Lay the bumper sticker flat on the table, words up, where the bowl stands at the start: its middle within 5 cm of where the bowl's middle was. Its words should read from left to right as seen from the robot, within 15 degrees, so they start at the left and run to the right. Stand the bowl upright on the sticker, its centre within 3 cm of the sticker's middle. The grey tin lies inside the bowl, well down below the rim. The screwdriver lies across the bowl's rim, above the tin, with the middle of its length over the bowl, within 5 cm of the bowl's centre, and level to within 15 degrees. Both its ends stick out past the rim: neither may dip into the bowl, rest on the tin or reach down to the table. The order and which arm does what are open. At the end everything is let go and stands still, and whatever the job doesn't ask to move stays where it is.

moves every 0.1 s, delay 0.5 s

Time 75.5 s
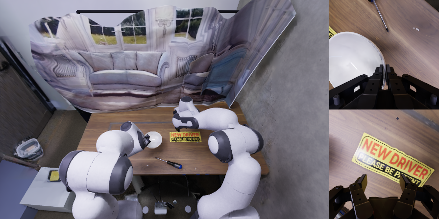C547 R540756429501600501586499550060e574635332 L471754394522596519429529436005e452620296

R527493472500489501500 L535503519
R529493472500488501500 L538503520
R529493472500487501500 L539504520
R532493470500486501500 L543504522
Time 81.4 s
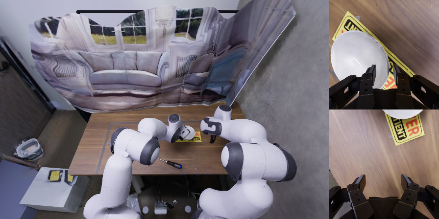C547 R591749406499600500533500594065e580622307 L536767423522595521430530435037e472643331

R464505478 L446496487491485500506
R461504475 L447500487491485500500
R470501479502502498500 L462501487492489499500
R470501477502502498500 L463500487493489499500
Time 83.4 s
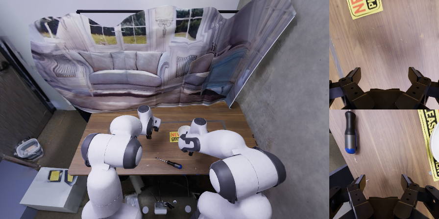C547 R551757384498600498531503595065e566619296 L477756421509599512481514403085e456629318

R475502481502502498500 L466500491494488498500
R471503479502502499500 L461500492494486499500
R477502483503502499500 L470499493495489498500
R481502485503502499500 L468499494495489499500
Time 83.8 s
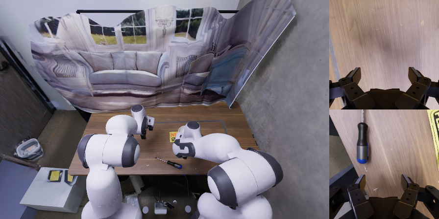C547 R541758378498600498531503595065e564619294 L465757421507599510493511401085e453629318

R486502487503502499500 L466500495495489499500
R486502488502502499500 L460501496494487499500
R490501490502502499500 L469500496495490499500
R494500493502502499500 L466501498495489499500
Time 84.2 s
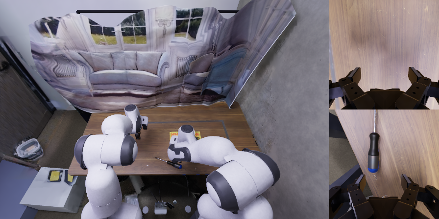C547 R532760373498600497531503595065e562619292 L453757420505600508505508400085e451629318

R498500495502502499500 L465502500495488499500
R501500497502502499500 L460504500494487500500
R502500497502502499500 L468505501494490500500
R502500497502502499500 L468506502495490500500
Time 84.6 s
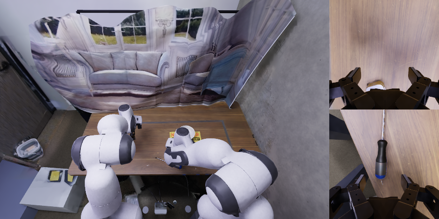C547 R527760370499600498531503595065e561619292 L442757419503600507516506402085e449629318

R501499497 L470506502495491500500
R501499498 L471506502495491500500
R501498499 L473506502495492500500
L479505501495494500500
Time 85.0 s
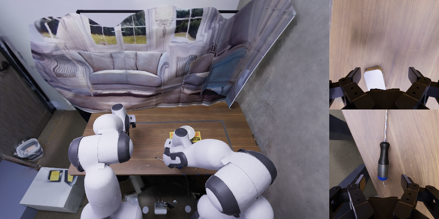C547 R526761369499600498531502595065e560619291 L431757418502600505528505404085e447629319

L483505501495495500500
L487505501496496499500
L489504501496496499500
L490504500496497499500
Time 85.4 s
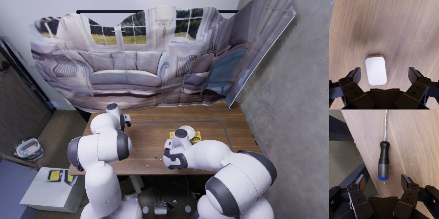C547 R526761368499600499533501594065e560619290 L421757418501600504537503407085e445630320

L490504500496497499500
L491504500496497499500
L491504500496497499500
L494504500496498499500
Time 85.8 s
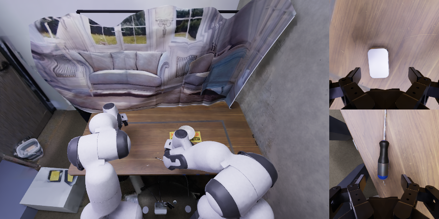C547 R526760368500600500533500594065e560619289 L416758419500600503543503410085e444631322

L497504500497499499500
L499504499497500499500
L500504499497500499500
L500503499497500499500
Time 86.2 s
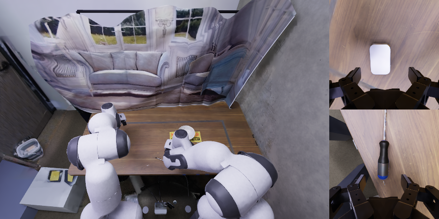C547 R526760368500600500533500594065e560619289 L413758419499600502546502411085e443631322

L500503499497500499500
L500503500497500499500
L500502500
hold
hold
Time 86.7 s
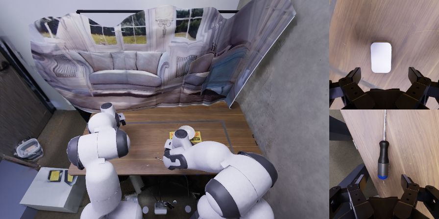C547 R526760368500600500533500594065e560619289 L411758419499600502547502412085e443632323

hold
hold
hold
hold
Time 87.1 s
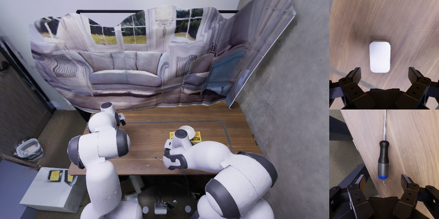C547 R526760368500600500533500594065e560619289 L411759418499600499547500412085e443632324

hold
hold
R498511502500501500500 L498511502
R496523503500502500500 L497523505
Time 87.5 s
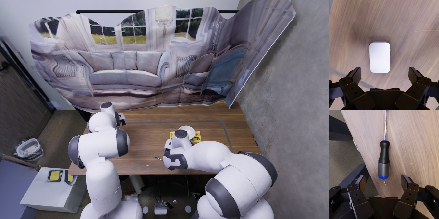C547 R526760368500600500533501594065e560619290 L411759419500600499547499412085e442633324

R495536504501504500500 L496538508500501500500
R494546504500505501500 L495548511
R492546502499505502500 L496549513
R492545501498504503500 L497547513503502499500
R492543502499503503500 L498544512503502499500
R492537503 L498537511503502498500
R492532502 L499532510503501499500
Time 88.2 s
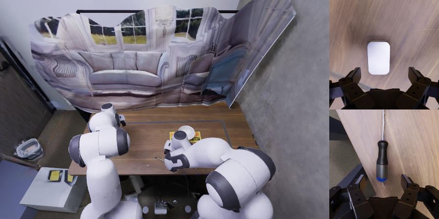C547 R526765369501600501534498594065e562620297 L411764418500600497547498412085e442635327

R492521502 L499521510504501499500
R493512503 L499512509504501499500
R494504503 L499505508504501499500
R495501503 L499501507504501499500
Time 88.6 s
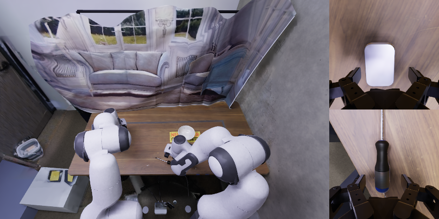C547 R526777369500600500537500593065e568624314 L410777419499600496547497412085e441641334

R496500502502500500460 L499501507504501499460
R496500502502500500460 L499502506503501499460
R497501501501500500460 L499503504503501499460
R498501501500500500460 L499503502502501499460
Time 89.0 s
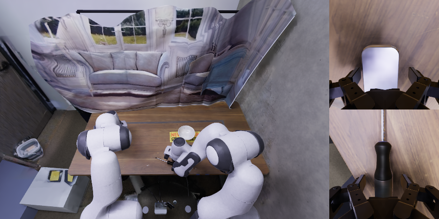C547 R525784368499600498538502593065e568629322 L410784420499600496547497412085e440645338

R499501500500500500460 L499502501501501500460
R500501500500500500465 L500503500500501500460
R500501500500500500469 L500503499500501500460
R500501500500500500469 L500503499500500500460
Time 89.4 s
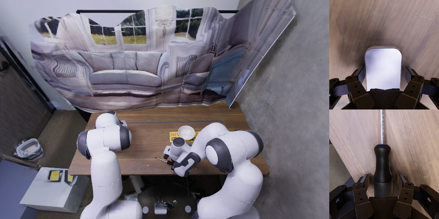C547 R524784369499600500538500593048e568629323 L410784421500600498547498412066e440645338

R500487500500500500469 L500489499
R500474500 L500475499
R501451500 L501452499
R506432499 L501430499
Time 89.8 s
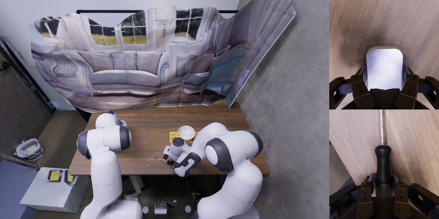C547 R524784369500600500538500593031e568629323 L410784422500600499546499411059e440645338

R525423497501497496490 L516419496
R544422494502497494490e449474371 L530417493
R545443490503497493490e457484395 L528439490497500501490
R552461490503497494490 L535461487497499502490
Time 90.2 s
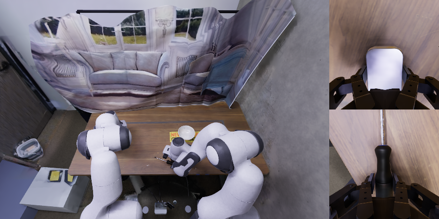C547 R522782369497600499539502592031e568628320 L410783422500600500546500411059e440644337

R554478489502497495490 L537481484496498502490
R557488489500498497490 L542491483496497503490
R546493489 L534493483496497503490
R544494490 L537491485497498503490
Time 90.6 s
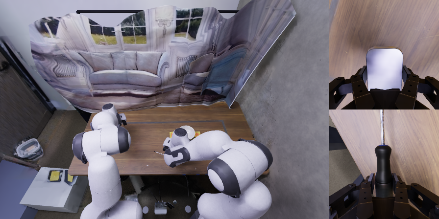C547 R523764372495600498540504592031e564621301 L413764426502600502545501410059e442637330

R545493491 L538489487497498503490
R550492492 L542488488498497503490
R542493492 L534488488498497503490
R543493492 L535488487498497502490
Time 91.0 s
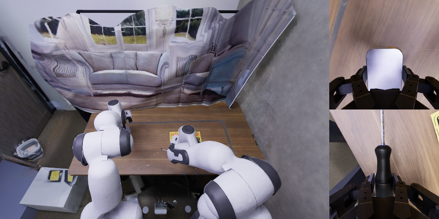C547 R537756373499600501539500592031e559619286 L425759426502600502544501410059e445634327

R544493492 L536488487498497503490
R549492492 L540488488498497503490
R541492491 L533489488498498503490
R542492491 L535489488498498503490
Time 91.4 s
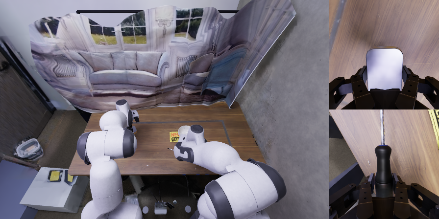C547 R549756374499600501539500592031e560619284 L437759427502600501544500410059e449634326

R542493491499497499490 L535489490498498503490
R546492491499497499490 L539488491498497503490
R538493491499497499490 L531488492498497503490
R533494491498497499490 L534488494498497504490
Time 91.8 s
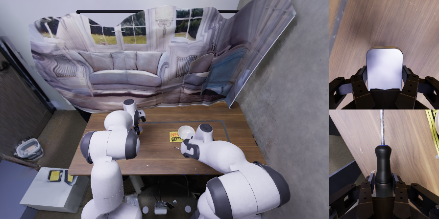C547 R560755376499600501540500592031e561619284 L449759428503600501544500410059e452634326

R527494491498497499490 L535488495498497504490
R525494492498497499490 L539489496498497504490
R520494493498497499490 L532491496498498504490
R513494494499497500490 L533493497498498504490
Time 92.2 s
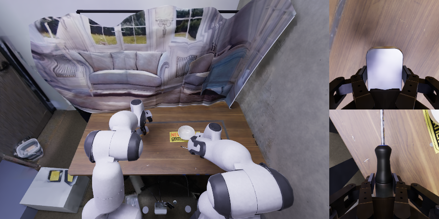C547 R572754377498600501540499592031e563618284 L462759427503600501544499410059e456634326

R507494495499497500490 L534494498498498504490
R503495495499497500490 L539495499498497504490
R502495495498497500490 L531495500498497505490
R502495495498497500490 L533495500498497505490
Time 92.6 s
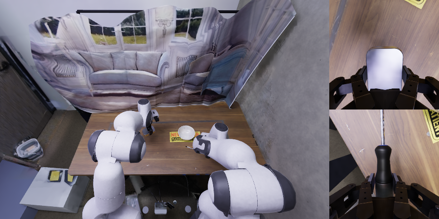C547 R580753376499600501540499592031e564618284 L474757427504600501544499410059e459634325

R502495495498497500490 L534494501498497505490
R503495495 L539494501498497505490
R502496496 L531494501498498505490
R501497497 L533495501498498505490
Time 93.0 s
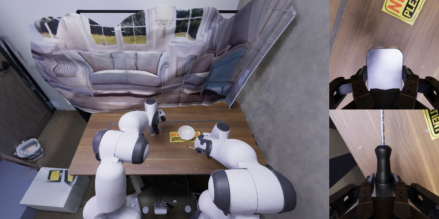C547 R582753376499600501540499592031e564618285 L486757427504600501544499410059e462635326

R499498498 L535495502499497505490
R498500499 L539494502499497505490
L531494502499497505490
L533494502499497505490
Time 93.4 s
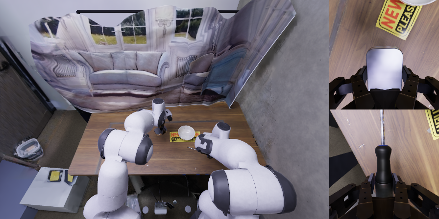C547 R582752376499600500538501592031e564618284 L498756428504600501544499410059e466637327

L534494503499497505490
L539494503499497505490
L531494503499498505490
L534495503499498505490
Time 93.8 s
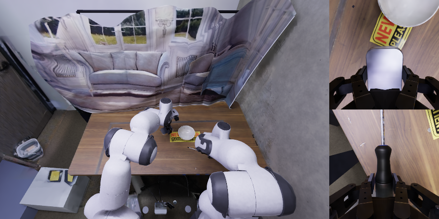C547 R583751375500600499537501593031e563618283 L510756429504600500544498410059e470640329

L535495504500497505490
L540494505500497506490
L532494504500497506490
L532498504500497506490
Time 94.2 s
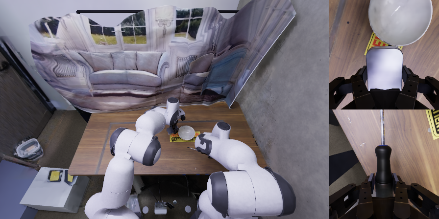C547 R583751375500600499537501593031e563618283 L521756429505600500544498410059e474643330

L528502505500497505490
L526504505500497505490
L523504505500497505490
L518502505500497506490
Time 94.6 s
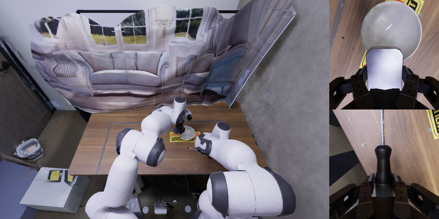C547 R583752375499600499538501593031e563618283 L533756430505600499543497410059e479647332

L511503504501497506490
L505503504501497506490
L501503503501497505490
L499503503501497505490
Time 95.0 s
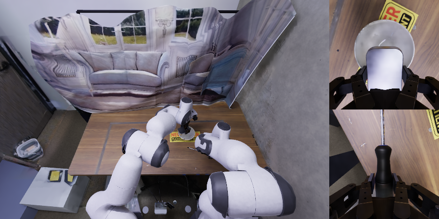C547 R582752375499600499538501593031e563618283 L543758430505600499543497410059e483652334

L499502503501497505490
L500502503501497505490
L501502503502497505490
L500499502502498504490
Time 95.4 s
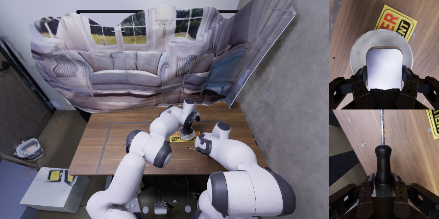C547 R582752375500600499538501593031e563618283 L548762431504600498544497410059e486657336

L500496502502498504490
L500493503502498504490
L500492503502498504490
L500492503502498504490
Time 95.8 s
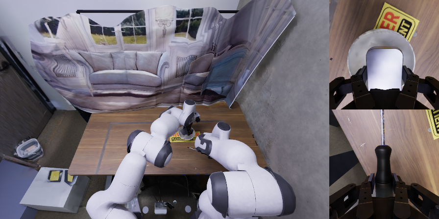C547 R583752375500600500538500593031e563618283 L548765431504600498544496410059e486659337

L499493502502498504490
L499494501502498504490
L499496500501498503490
L498497499
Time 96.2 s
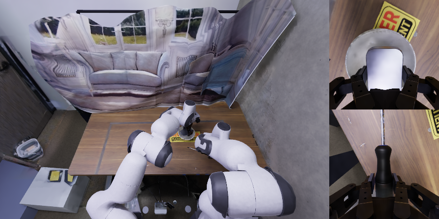C547 R583752375500600500538500593031e563618283 L548766431504600497544496410059e487660338

L498498499
L497499500
L497500500
L498500500
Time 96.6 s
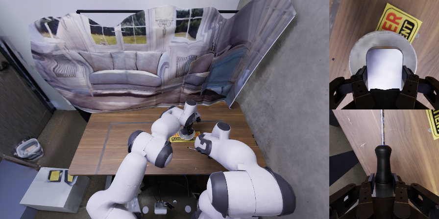C547 R582752375500600500538501593031e563618283 L548764432502600500545499411059e487660337

hold
hold
hold
hold
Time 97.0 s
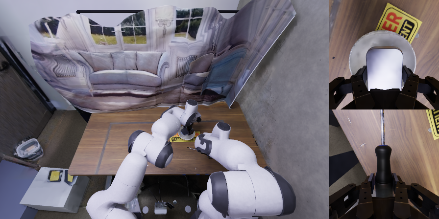C547 R582752375500600500538501593031e563618283 L548764432500600499546499411059e487660337

L501509500
L502519502
L503528504
L505533506
L506532508
L507528509
L507518509
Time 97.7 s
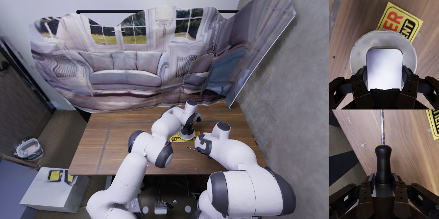C547 R582752375500600500538501593031e563618283 L548764432500600499546499411059e487660337

L506510508
L506505507
L505503506
L505502506502500498514
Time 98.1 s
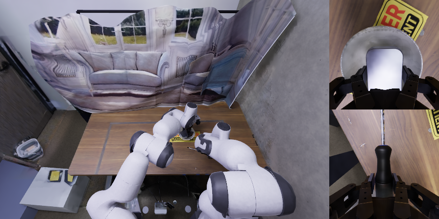C547 R582752375500600500538501593031e563618283 L547772431499600497546498411059e488664339

L505502506502500498511
L504502505501500499511
L503502504
L502489502
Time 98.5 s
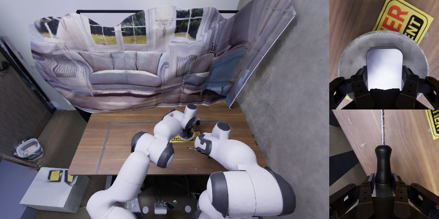C547 R582752375500600500538501593031e563618283 L548775432499600498546499411059e489666340

L501476501
L499461499
L496450496
L493445493
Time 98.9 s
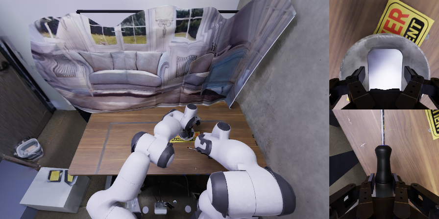C547 R582752375500600500538501593031e563618283 L549775433499600499546499411070e489666340

L483444489
L474448486
L466452483497500501500
L456461479497501501505
